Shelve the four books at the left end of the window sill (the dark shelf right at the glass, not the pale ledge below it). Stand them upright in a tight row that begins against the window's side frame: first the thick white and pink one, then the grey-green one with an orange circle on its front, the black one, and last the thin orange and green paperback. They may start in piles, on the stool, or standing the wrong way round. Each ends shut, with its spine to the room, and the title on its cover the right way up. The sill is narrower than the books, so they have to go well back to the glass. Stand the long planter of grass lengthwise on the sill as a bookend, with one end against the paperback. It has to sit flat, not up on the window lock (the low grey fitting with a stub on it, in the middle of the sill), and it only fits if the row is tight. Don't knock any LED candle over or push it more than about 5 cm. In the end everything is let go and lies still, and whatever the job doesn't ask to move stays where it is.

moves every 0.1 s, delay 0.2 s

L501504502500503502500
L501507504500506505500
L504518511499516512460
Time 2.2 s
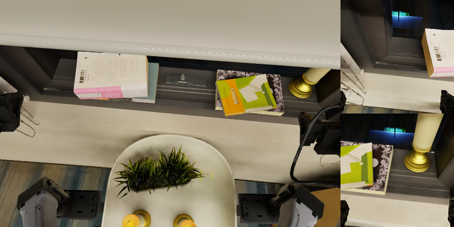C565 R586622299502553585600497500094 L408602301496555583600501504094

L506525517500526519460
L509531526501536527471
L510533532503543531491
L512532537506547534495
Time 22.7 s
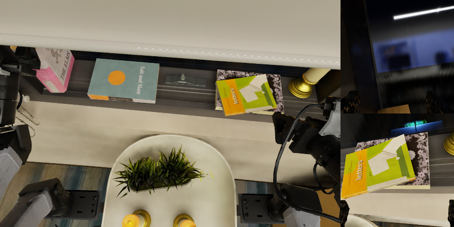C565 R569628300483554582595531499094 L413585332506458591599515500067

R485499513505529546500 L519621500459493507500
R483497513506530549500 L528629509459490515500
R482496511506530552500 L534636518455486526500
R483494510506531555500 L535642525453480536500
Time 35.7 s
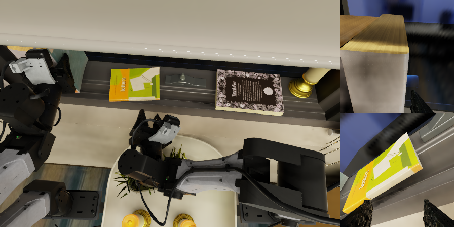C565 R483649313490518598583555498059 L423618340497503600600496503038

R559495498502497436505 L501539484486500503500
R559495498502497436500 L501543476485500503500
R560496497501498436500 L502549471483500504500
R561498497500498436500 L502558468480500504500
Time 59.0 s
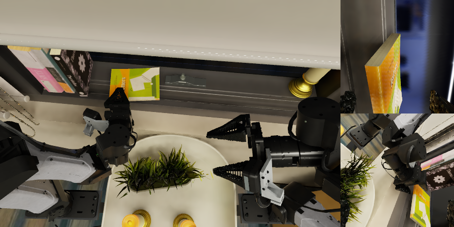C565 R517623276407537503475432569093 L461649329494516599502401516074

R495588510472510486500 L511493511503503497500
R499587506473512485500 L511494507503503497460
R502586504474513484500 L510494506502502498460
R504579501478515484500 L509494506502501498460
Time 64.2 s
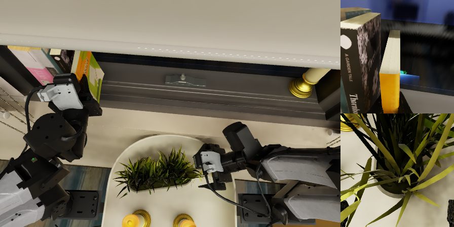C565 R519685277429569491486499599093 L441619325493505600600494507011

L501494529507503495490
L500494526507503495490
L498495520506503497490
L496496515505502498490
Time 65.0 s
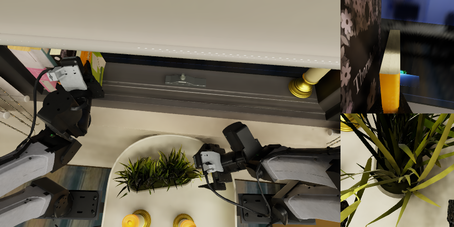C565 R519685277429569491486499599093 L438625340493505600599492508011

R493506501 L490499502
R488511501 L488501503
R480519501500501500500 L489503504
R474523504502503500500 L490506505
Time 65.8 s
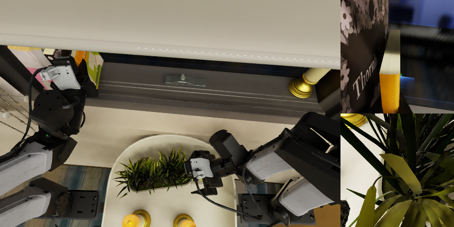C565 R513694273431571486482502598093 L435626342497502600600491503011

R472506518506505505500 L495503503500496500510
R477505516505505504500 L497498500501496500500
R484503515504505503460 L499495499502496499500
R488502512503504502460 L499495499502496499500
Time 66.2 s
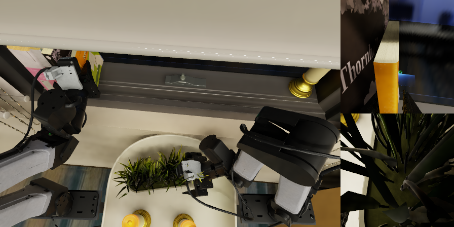C565 R507698273429570488483500599093 L436628343498505600600492503022

R491502511503504501473 L501494499502496499500
R492502510503503501486 L502494499502496499500
R492502510503503501486 L503494499502496499500
R492502510502503501486 L502495499502496499500
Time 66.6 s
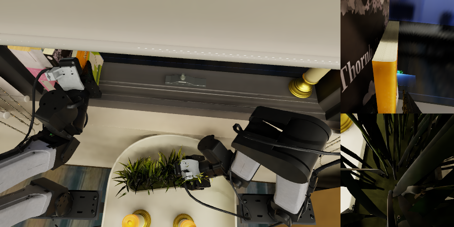C565 R505698274428569490485498599062 L437628342497505600600492503022

R493501509503503500490 L500495497501496500500
R494500509502503500490 L498495496501497500500
R497496507502502499490 L497493491501497499500
R499491506 L497492486501497499500
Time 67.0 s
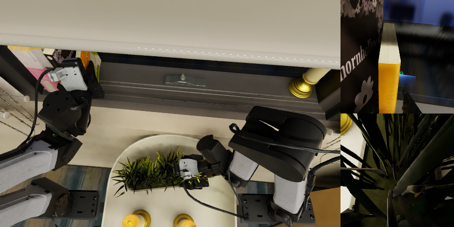C565 R504698275427568490485498599062 L439627342496504600600492504022

R500484505 L498493478
R500476505 L497498473498497501500
R500468505 L495504466496497502500
R498462501499499502490 L493511462494497504500
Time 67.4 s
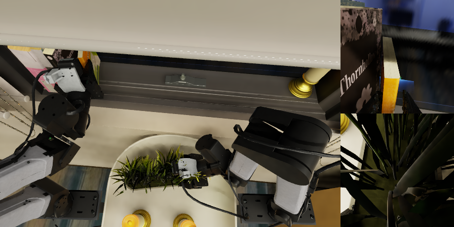C565 R504697276429570492487497599062 L440621338497499600599489503022

R492451502498498505490 L491518465489500508500
R488443504498497508490 L490522471485503512500
R479431517499499511490 L487529479479508519500
R472423528501501514490 L488531484475514523500
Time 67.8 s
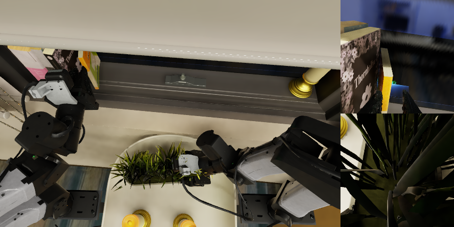C565 R505689277431572495490496599062 L440614326500496600599487499022

R466417538502503515490 L489530482472520524500
R464413542503504516490 L494533476469526523500
R465411547505507515490 L500537465466530521500
R466409550506508513490 L504538457464533517500
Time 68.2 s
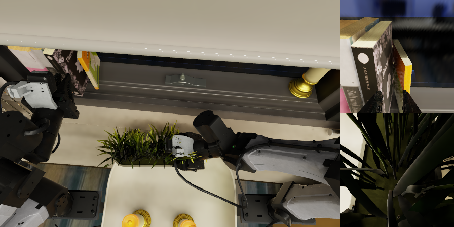C565 R497672289427568503497493600062 L431614321506510599600503494022

R470411552508510512490 L509535450466534511500
R473415554508510511490 L512533446468534506500
R482436545506508508490 L517532447472532500500
R489456537504505506490 L521525448477530495500
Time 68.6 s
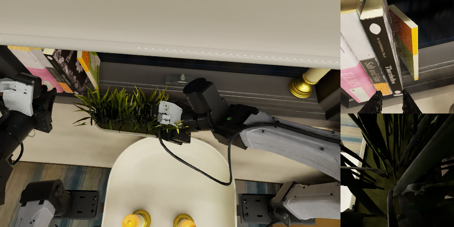C565 R487649306423562515508487599062 L424617313517540590595517474022

R496473522502502504490 L525517456484526491500
R497477512502500505490 L525509463490522489500
R495474506503498506490 L525505472494517490500
R493468505505497509490 L523502479497513491500
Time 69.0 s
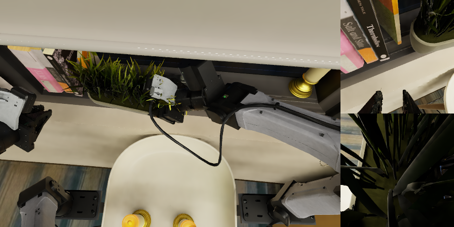C565 R484643316425562522517485598062 L423623302531559575589510455022

R491465506506497510490 L520500486498509493500
R491464507507497510490 L515500490498506493500
R491464507507497510490 L512500492498503494500
R491467506506497510490 L510500493498503494500
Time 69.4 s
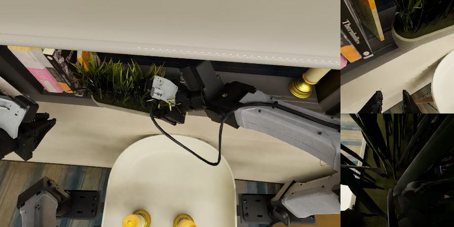C565 R485644316426564521517487598062 L426624298540559570584507446022

R493473502505497508490 L508500495497501494500
R494480499504497507490 L505500496498501496500
R495483498504498505490 L503500498498500497500
R497485499504498504490
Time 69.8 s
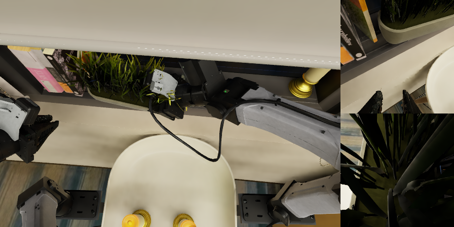C565 R484640318423560522517486598062 L428624297544558568582504443022

R498487499503499503490
R499491499503499502490
R499495500
hold
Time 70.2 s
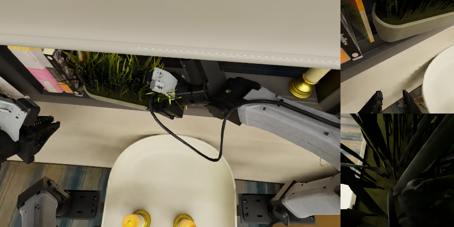C565 R483636318421557522516484597062 L429624296546558567582501443022

R500502500
R501502500
R501502500
R501502500
R501502500
R501502501
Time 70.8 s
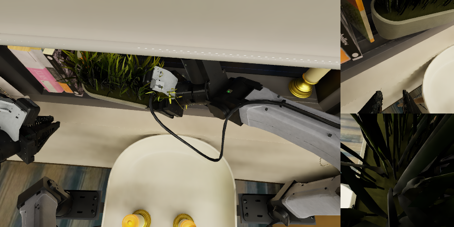C565 R483635318420556523516483597062 L429624296546558567582501443022

R501502501
R501502500
R500502500
R501502503
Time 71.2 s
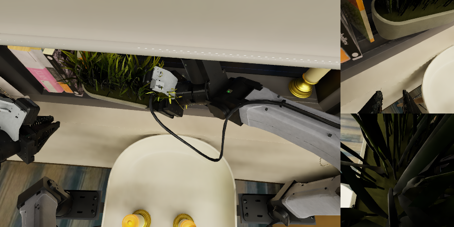C565 R483635318420556523515483597062 L429624296546558567582501443022

R502503507
R504504517499501497490
R506506526498501496490
R506511534497501494490
R505524535494500492490
R501535527491499491490
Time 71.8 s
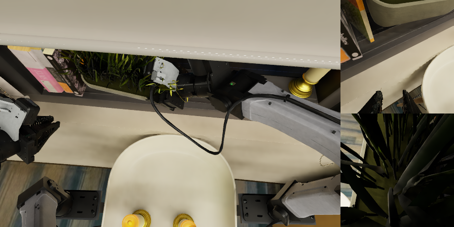C565 R483630324419553527517478596062 L429624296546558567582501443022

R496540519490498491490
R491538511490497492490
R488534507491497494490
R487530504492498496490
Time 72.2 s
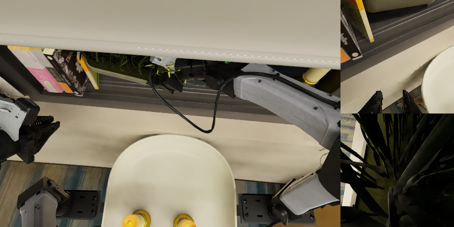C565 R483631335422556528518477596062 L429624296546558567582501443022

R487530502492498496490
R487530502492499496490
R485530501492498496490
R486532500492499496490
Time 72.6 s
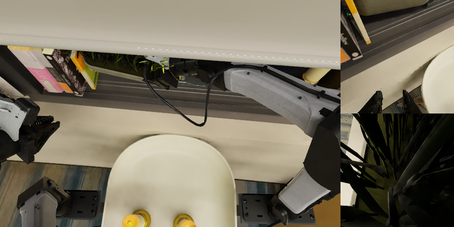C565 R480633339422557528517477596062 L429624296546558567582501443022

R488533500492499496490
R491535500492500496490
R492538501492500496490
R492538501492500496490
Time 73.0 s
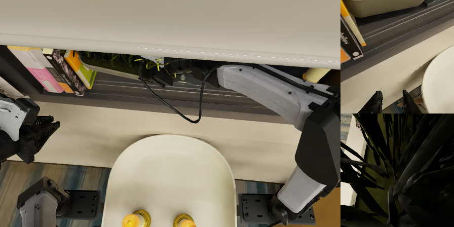C565 R477634340422557527517477596062 L429624296546558567582501443022

R493539501493500496490
R493537500493500496490
R494536500493500496490
R495534499493500496533
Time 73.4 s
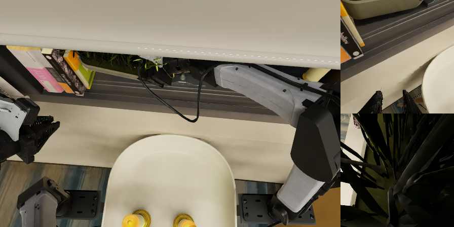C565 R476635341422557527516478596062 L429624296546558567582501443022

R496533499493500496533
R498533497492500496522
R504545493489500493500
R509554490486501490500
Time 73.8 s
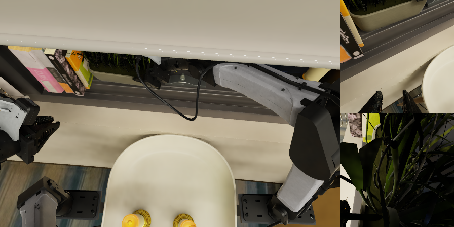C565 R474631344419552529517473595092 L429624296546558567582501443022

R511556489485501489500
R514557489484501488500
R515557489484501488500
R516557488484501488500
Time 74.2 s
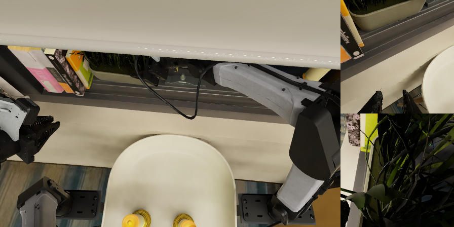C565 R472629344418549529517472594093 L429624296546558567582501443022

R517557488484502488500
R518557488484502487500
R520557488485502487500
R521556488485502487500
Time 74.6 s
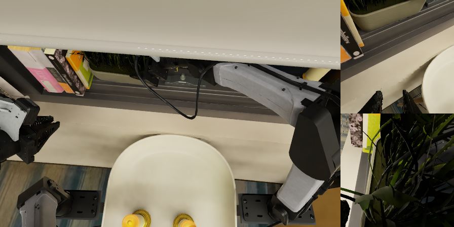C565 R472629344417548528516472595093 L429624296546558567582501443022

R522556488484502487500
R522556487484502487500
R523556485484502487500
R524555484484502487500
R526554483484502487500
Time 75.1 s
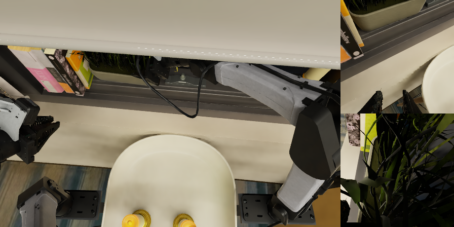C565 R473629345417548528516472595093 L429624296546558567582501443022

R531552483485502487500
R536551482485502487500
R540551481484501487500
R543550480484501487500
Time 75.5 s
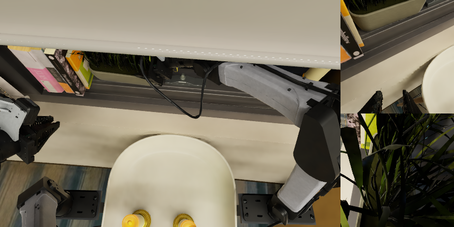C565 R476629344417548529517472594093 L429624296546558567582501443022

R543552478483501487500
R544554477482501487500
R541555475482501487500
R538556473481501487500
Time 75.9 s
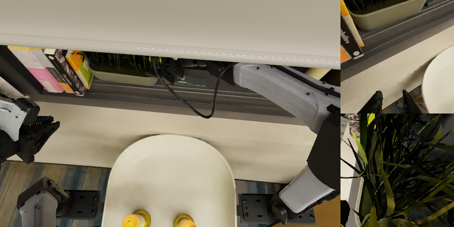C565 R484626344417547531517470594093 L429624296546558567582501443022

R530558466480500487500
R523560459480500487500
R517563450480500487500
R514564444480501488500
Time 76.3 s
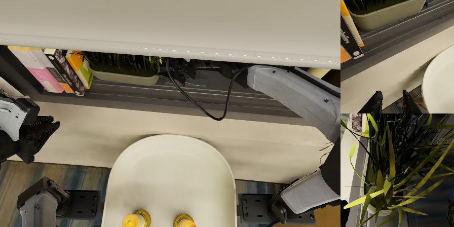C565 R491625342418547531518469593093 L429624296546558567582501443022

R510562441482501488500
R509559444483503489500
R511556453484506489500
R513556460484507488500
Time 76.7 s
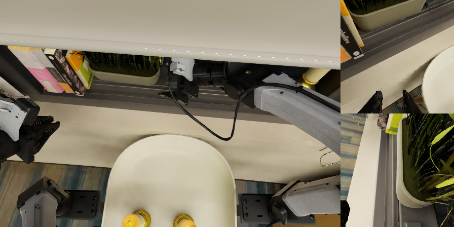C565 R491629328417549526513471595093 L429624296546558567582501443022

R514554472485507488500
R516554480485507487500
R517554486485507487500
R517555488484507486500
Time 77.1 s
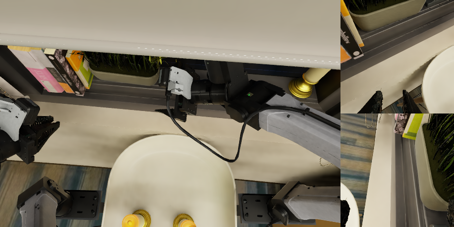C565 R490630318416548525512472595093 L429624296546558567582501443022

R517554488484506486500
R516554488485506486500
R516554488485505487500
R516554488485505487500
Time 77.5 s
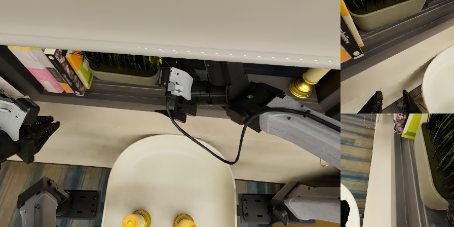C565 R490630318416548526514472595093 L429624296546558567582501443022

R515549489486505488500
R512538491488503490500
R509529492490502492500
R506522494492501493500
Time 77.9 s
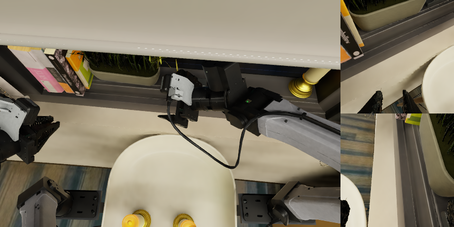C565 R492637316420554526516477596093 L429624296546558567582501443022

R504517495494500495500
R502511497497499497500
R501504498
hold
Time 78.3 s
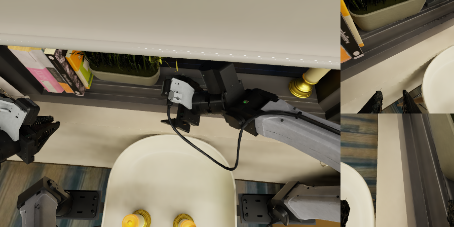C565 R494643315424560524516483597093 L429624296546558567582501443022

hold
R499498500
R499498500
R499498500
R499498500
R499498500
R499498500
R499498500
R499498500
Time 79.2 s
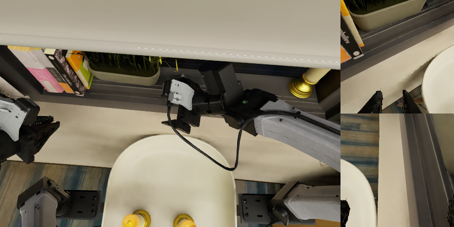C565 R495644314424561523516483597093 L429624296546558567582501443022

R499498500
R499498500
hold
hold
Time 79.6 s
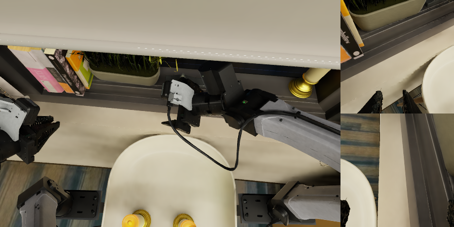C565 R495644314424561522515483597093 L429624296546558567582501443022

hold
hold
hold
hold
